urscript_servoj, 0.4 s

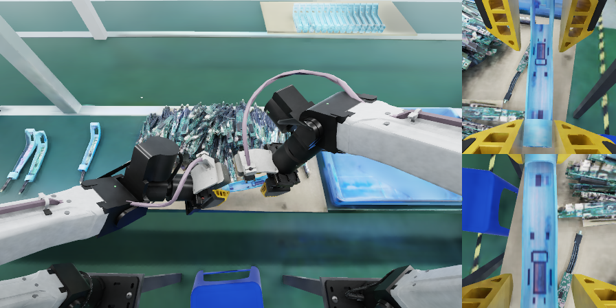R joints 34 98 69 -53 -22 -67, 243 -72 97, -10 39 -91, 98 22 -1, 42. L joints -39 83 31 14 32 22, 222 21 97, 19 -82 -53, -97 -23 1, 20. Camera 57 -1 559, 49 1 -87, 2 -100 -1
servoj([0.5875, 1.7117, 1.2057, -0.9203, -0.3852, -1.1711]) # right
rq_move(142) # right
servoj([-0.6751, 1.4530, 0.5339, 0.2413, 0.5602, 0.3846]) # left
rq_move(200) # left

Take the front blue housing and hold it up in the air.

servoj([0.5871, 1.6939, 1.2739, -0.9580, -0.3895, -1.1714]) # right
rq_move(233) # left
